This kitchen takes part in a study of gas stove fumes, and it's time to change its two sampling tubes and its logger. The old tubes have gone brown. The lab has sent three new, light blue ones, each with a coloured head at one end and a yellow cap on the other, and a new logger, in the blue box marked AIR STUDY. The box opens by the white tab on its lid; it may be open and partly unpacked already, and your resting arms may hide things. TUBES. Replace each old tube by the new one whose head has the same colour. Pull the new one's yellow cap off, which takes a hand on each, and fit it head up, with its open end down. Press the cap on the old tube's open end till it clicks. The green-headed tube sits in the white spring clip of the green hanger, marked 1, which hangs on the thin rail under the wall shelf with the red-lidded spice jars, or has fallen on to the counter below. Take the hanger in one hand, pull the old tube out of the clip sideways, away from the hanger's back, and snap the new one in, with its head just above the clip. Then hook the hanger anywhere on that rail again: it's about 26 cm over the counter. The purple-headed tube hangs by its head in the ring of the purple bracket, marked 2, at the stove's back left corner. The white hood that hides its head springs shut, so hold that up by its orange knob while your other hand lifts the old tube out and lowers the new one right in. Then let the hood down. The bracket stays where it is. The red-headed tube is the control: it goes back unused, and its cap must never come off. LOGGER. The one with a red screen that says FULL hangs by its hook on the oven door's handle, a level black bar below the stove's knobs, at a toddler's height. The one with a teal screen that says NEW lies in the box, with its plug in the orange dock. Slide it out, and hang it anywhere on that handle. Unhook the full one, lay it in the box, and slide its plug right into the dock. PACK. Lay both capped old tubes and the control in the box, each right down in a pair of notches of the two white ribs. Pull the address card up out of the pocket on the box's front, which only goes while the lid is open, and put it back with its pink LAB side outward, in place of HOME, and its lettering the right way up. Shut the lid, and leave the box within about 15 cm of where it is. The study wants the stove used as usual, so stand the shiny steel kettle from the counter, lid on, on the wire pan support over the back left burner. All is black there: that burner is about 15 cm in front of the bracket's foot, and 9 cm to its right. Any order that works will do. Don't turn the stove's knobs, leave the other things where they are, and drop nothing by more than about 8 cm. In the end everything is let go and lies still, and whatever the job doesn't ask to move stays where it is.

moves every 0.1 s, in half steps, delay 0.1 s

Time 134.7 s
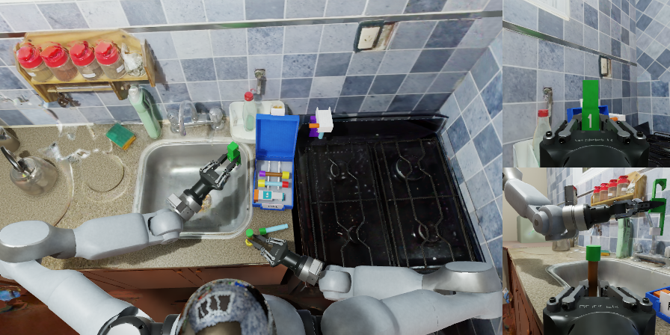C564 R489768316414506551551500586015e625709268 L482730373567485573573500432026e358692288

R496510500
R498514500
R498512498
R498512498
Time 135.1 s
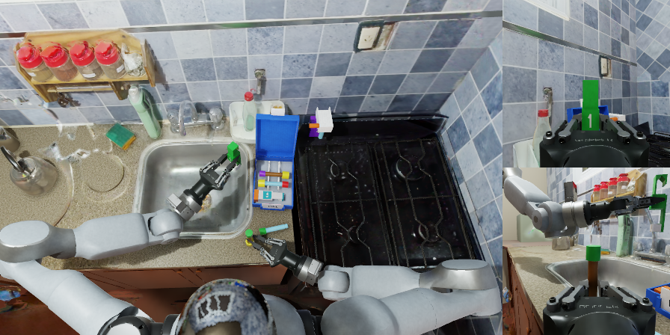C564 R488770316414506551551500586015e625711269 L482730373567485573573500432026e358692288

R498514498e498516494
R498512500e498514492
R500512500
R500514500
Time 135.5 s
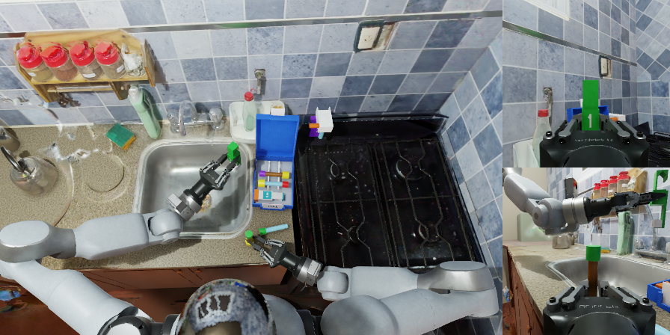C564 R488772316414505551551500586015e624713269 L482730373567485573573500432026e358692288

R500516500
R500516500
R498516498
R500516498
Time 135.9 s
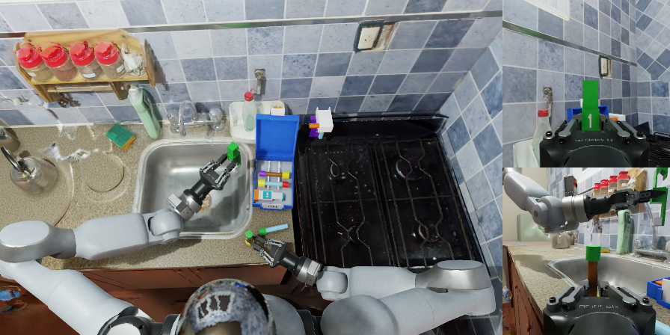C564 R488774317414504551551500586015e624714269 L482730373567485573573500432026e358692288

R502522498e498514492
R502528498e499516490
R500500500500500500490
hold
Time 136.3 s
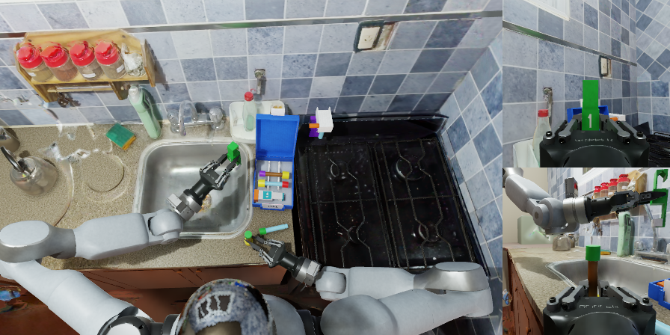C564 R487774317414503550550500586016e624716269 L482730373567485573573500432026e358692288

hold
hold
hold
R502472504 L496500500
R504444506500500496490 L494500500
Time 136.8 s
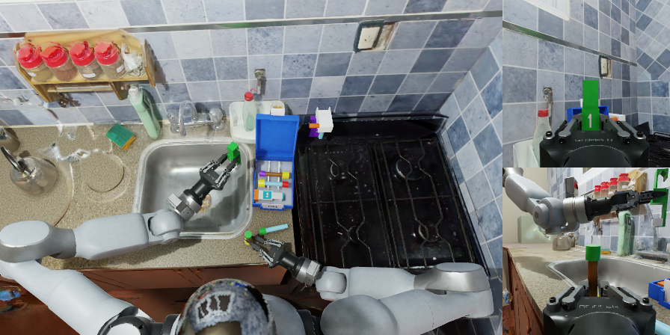C564 R488772317414505550550500586016e625712266 L482730373567485572573500432026e358692287

R504420508502500496490 L490500499
R514436527499498484490 L490502499
R527456548496496472490 L488502499
R534460562498496468490 L486502497
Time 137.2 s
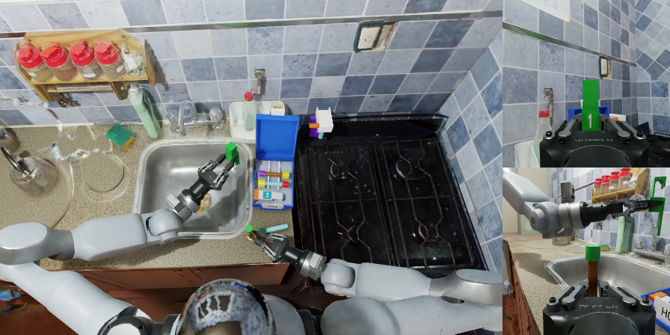C564 R492764322415519549549497587016e628704260 L480730373567485572573500432026e357692286

R532464560498496468490 L486502499
R534466560498496466490 L488502497
R534466560500494466490 L488502499
R532466562500494466490 L486502499
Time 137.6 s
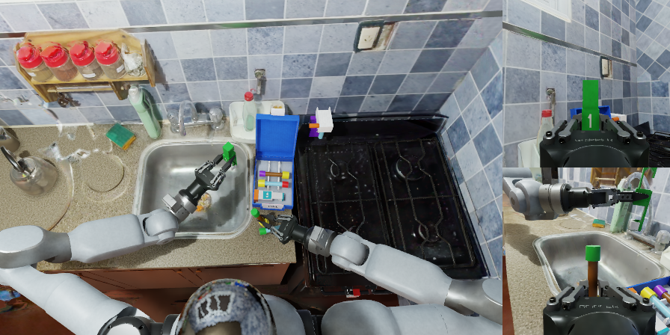C564 R499761332421542544544489589016e629697255 L478730372567485572573500432026e356691284

R532470564498496466490 L486502499
R528474566498496466490 L486502499
R524480566498494466490 L488502499
R518486565498494466490e483516579 L486502499
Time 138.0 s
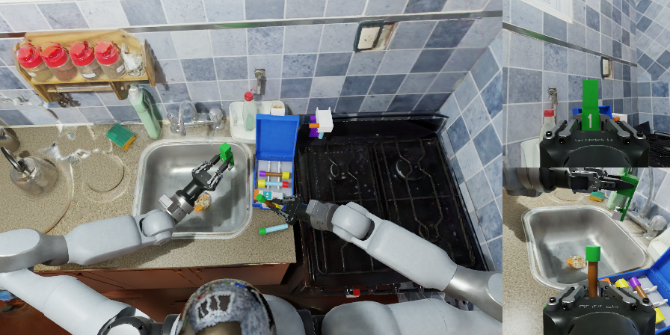C564 R506759343434564539537483591016e628696263 L475730372567485572573500432026e355691281

R516492567498496466490e477514589 L486502499
R506498564498496468490 L486502499
R504504564496494466490 L486502499
R516512567496494460490e427328612 L486502499
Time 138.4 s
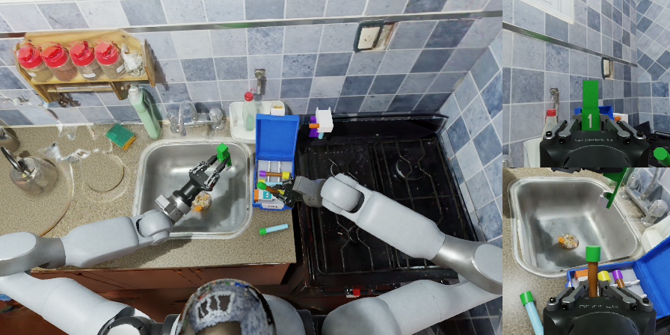C564 R508760354448579533529480594016e620687281 L473730371568485572573500432026e354691279

R523512576499496458490e406330600 L486502499
R522512573499496458490 L486502499
R516512569496496460490 L486502499
R510512565496494462490 L486502501
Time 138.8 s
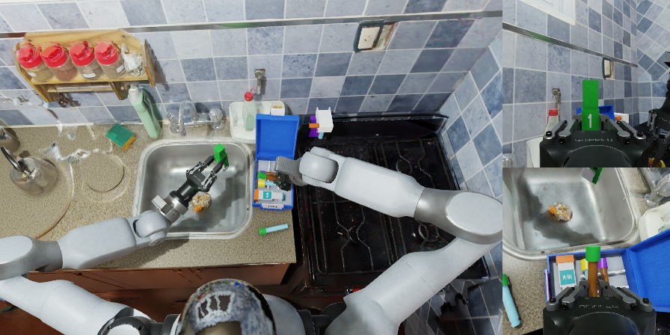C564 R511763366472592528520477595016e601660299 L471730371568485572573500432026e353691277

R512512567496494462490 L486502501
R512514565496496462490e353424553 L486502501
R512512565496496464490e355442545 L486502499
R507504545499496478490 L490502499
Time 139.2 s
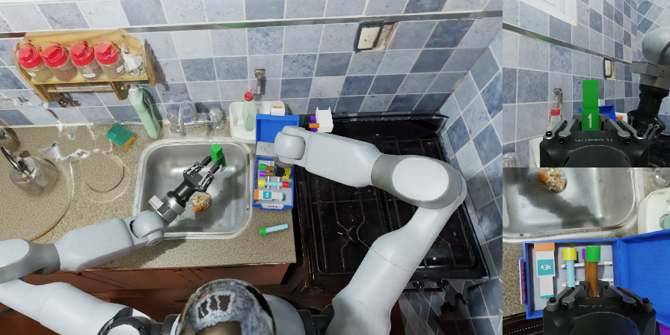C564 R513767377496597523510478597016e578646310 L469729371568485572573500432026e352691275

R504512532503500490490 L492502500
R503524518500500494490e447490513 L494502500
R499528514498498494490e437486512 L494502502
R503518516500498492490 L496502502
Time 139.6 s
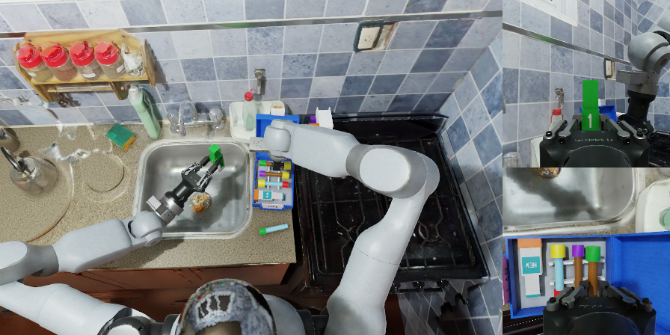C564 R514771381501597522508478597016e566644314 L468730371568485572573500432026e352691274

R503514516 L494502502
R499516510 L494502500
R500514508500498498490e462492504 L494502500
R498514508e456488503 L496502500
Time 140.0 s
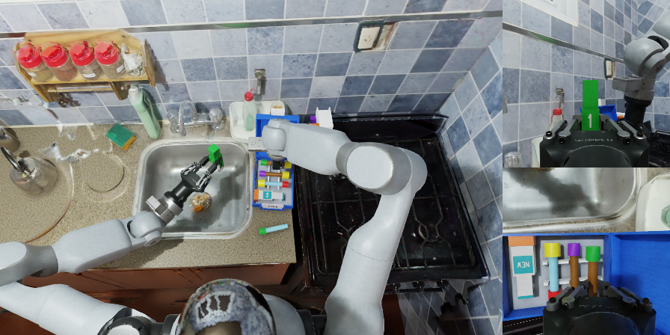C564 R514774383503598522508478597016e559643316 L467730371567485572573500432026e351691273

R501510512502498494490
R501506510
R498502506
R498500504
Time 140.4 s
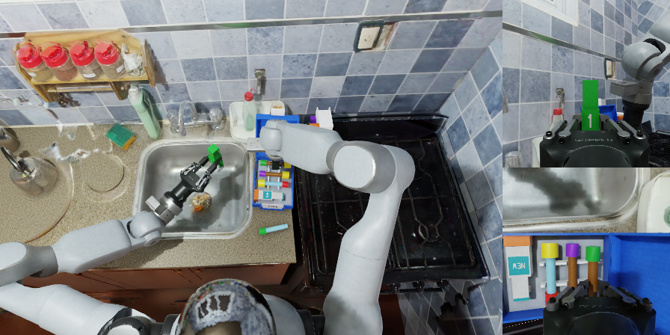C564 R515775384505597522508477597016e555643316 L467730371567485572573500432026e351691273

hold
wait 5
R500506502
R500512502
R500516502
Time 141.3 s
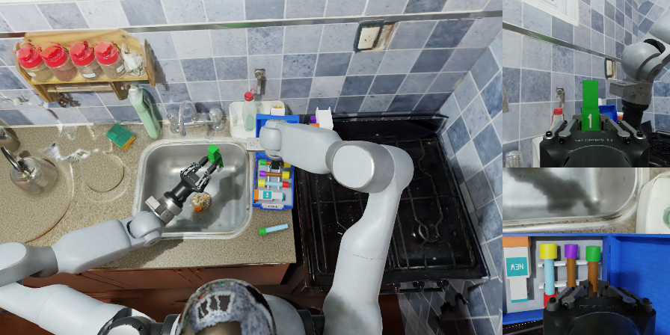C564 R514776385505597523507477597016e555643317 L467730371567485572573500432026e351691273

R500516502500498502490
R500514504
R502514504
R502510504
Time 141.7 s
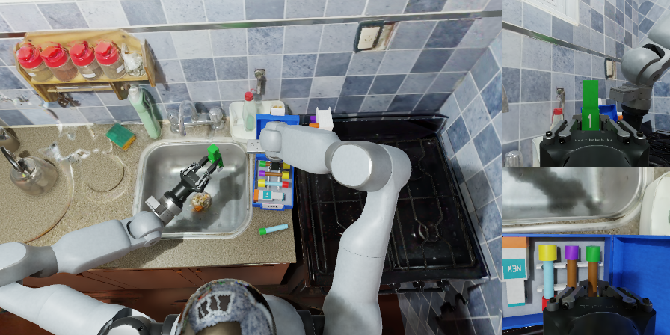C564 R514779385504597523506477597016e555645318 L467730371567485572573500432026e351691273

R502512504
R502512504
R502514502
R500514504
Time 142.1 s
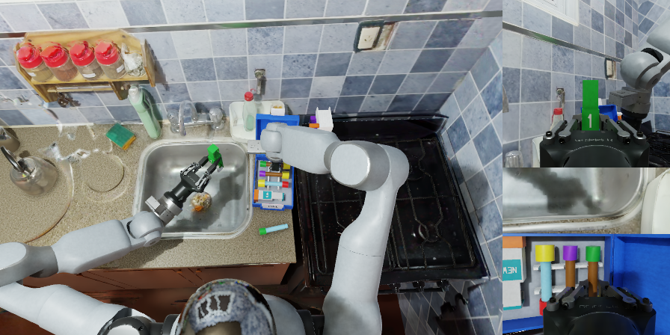C564 R514781386504597523507477597016e555647319 L467730371567485572573500432026e351691273

R500514504
R500514504
R502514504
R502514504
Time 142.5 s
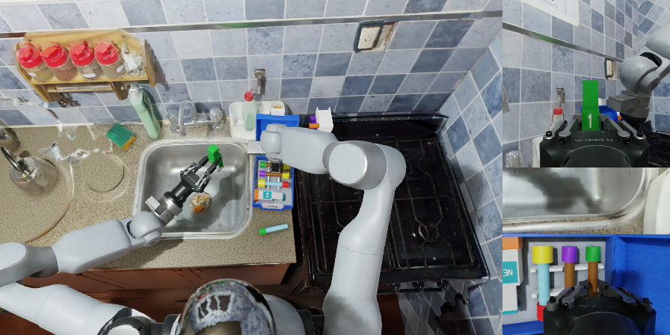C564 R514784387504597523507477597016e554649320 L467730371567485572573500432026e351691273

R500500500
R500500500
R500500498
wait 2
R500500498500500500515
R500500498500500500515
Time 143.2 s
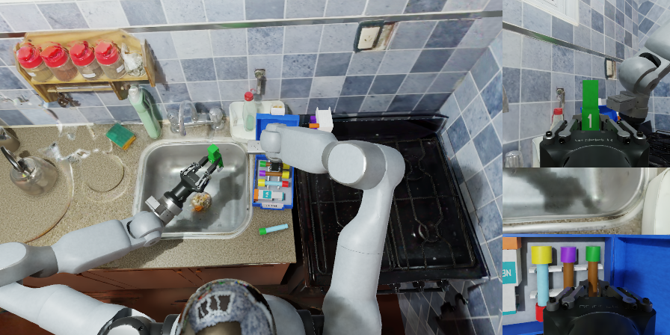C564 R514784387504597523507477597021e554649320 L467730371567485572573500432026e351691273

R500500498500500500512
hold
hold
hold
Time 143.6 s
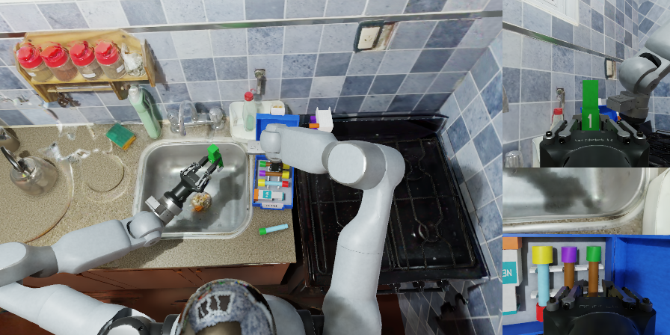C564 R514783386504597523507477597029e555646318 L467730371567485572573500432026e351691273

hold
R499454488
R497408476
R492414459498496502500
R494448442494492502500
R496470428490490499500
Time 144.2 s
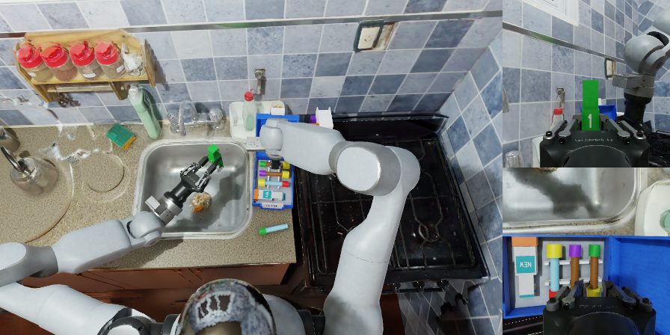C564 R514770379503598521504479598029e557639313 L467730371567485572573500432026e351691273

R495480458494492500500
R495488456494492502500
R496490438492490502500
R495488424490488501500
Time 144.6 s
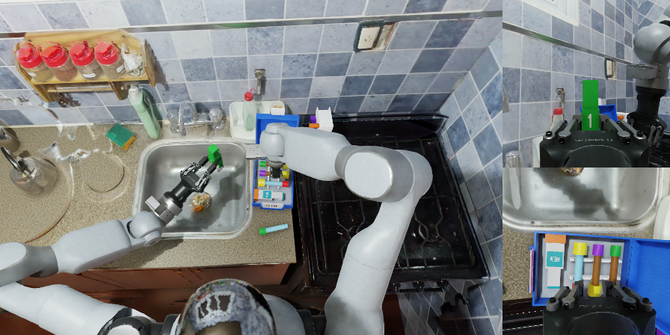C564 R513766368502599516499484599029e559634308 L467730371567485572573500432026e351691273

R495492448494492500500
R497496450494492500500e499480480
R498496436492490500500e501480478
R499498422490488499500
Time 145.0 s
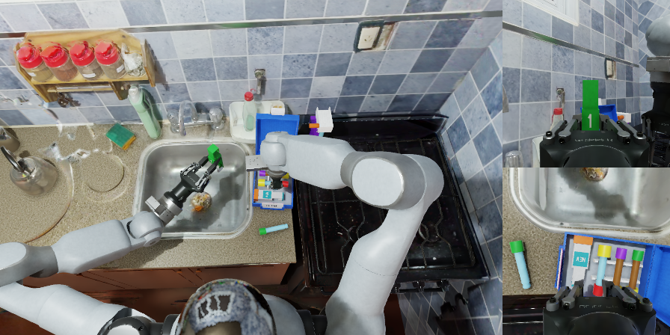C564 R512765356501599511492489599029e560630304 L467730371567485572573500432026e351691273

R499500448494492502500
R499506450494494502500
R502514438494492500500
R500518428492490500500
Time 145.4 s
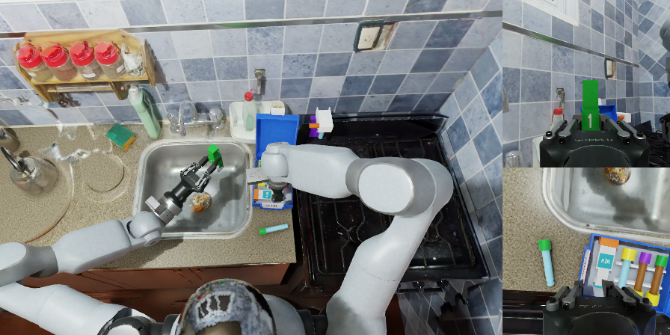C564 R512766345501600507486493599029e562628301 L467730371567485572573500432026e351691273

R499514448494494502500
R500512462496496502500
R502514464496496500500e492494496
R500514464e488492495
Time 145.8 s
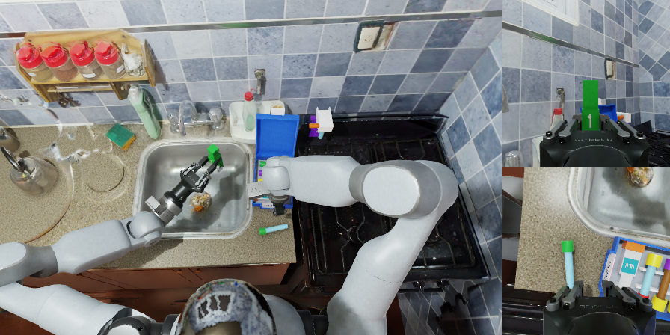C564 R512769335500600503483497598029e563627300 L467730371567485572573500432026e351691273

R504512470498496500500
R503510476
R503508482
R501506484498498500500
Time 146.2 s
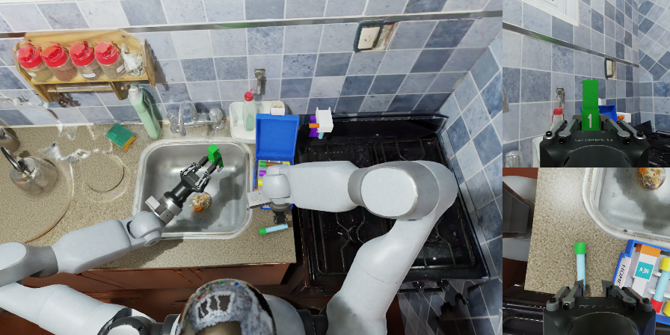C564 R513771331500600502481498598029e562627300 L467730371567485572573500432026e351691273

R501506484
R501506484
R501508484498498500500
R501506488e490496499
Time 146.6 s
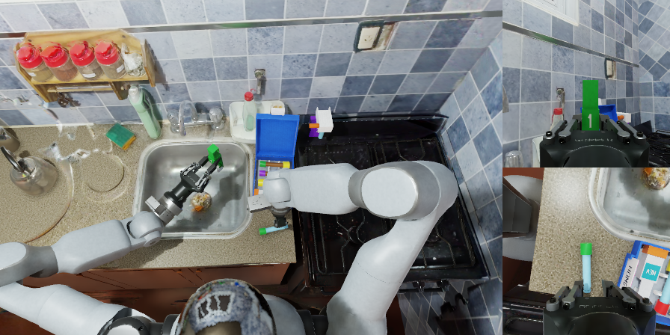C564 R513772328500600501480499598029e562627300 L467730371567485572573500432026e351691273

R500502494e490496497
hold
hold
hold
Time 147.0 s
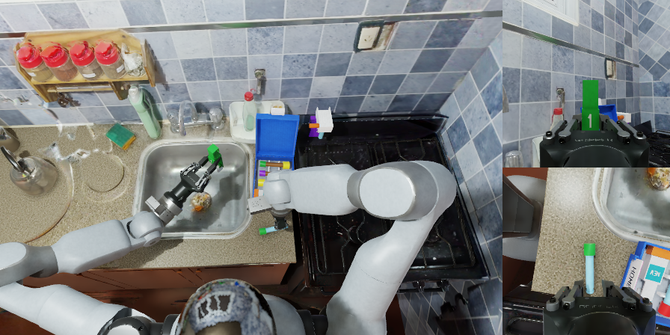C564 R513773327500600501479499598030e561628301 L467730371567485572573500432026e351691273

hold
R500522498498498500507
R500538496498498500507
R502540494498500500505
R500532496
R500518498
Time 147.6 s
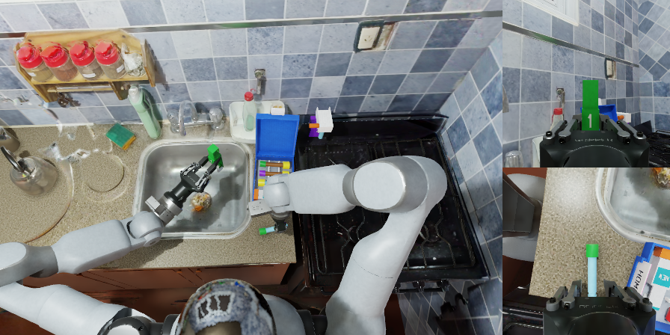C564 R513779326500600500479500598035e560630304 L467730371567485572573500432026e351691273

R500514500
R500516502
R500518502
R500516502
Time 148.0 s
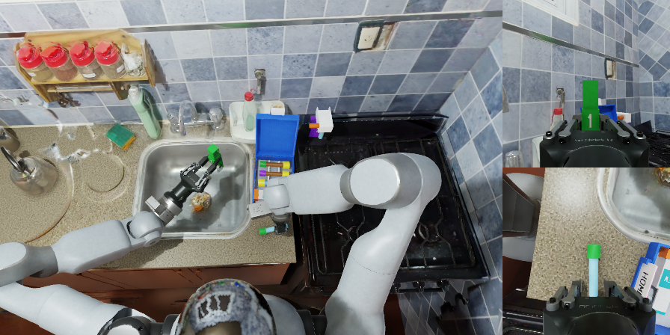C564 R513783326500600500479500598035e559632307 L467730371567485572573500432026e351691273

R498516504
R500516502
R500512502e507514510
R500506502e508510506
